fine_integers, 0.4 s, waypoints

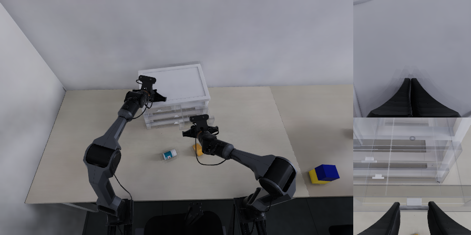R 342 -74 176, 72 9 -69, 13 -99 0, 28. L 498 132 244, 67 -23 -70, -32 -95 0, 0. Camera -113 30 1018, 52 -1 -85, -2 -100 -1
34151,-7376,17617,-28378,-1878,-12177,2836,49784,13242,24418,27511,-4476,11476,0

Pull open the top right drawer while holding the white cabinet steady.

34007,-7494,17620,-28409,-1906,-12231,6590,49652,13267,23741,27755,-4545,11124,0
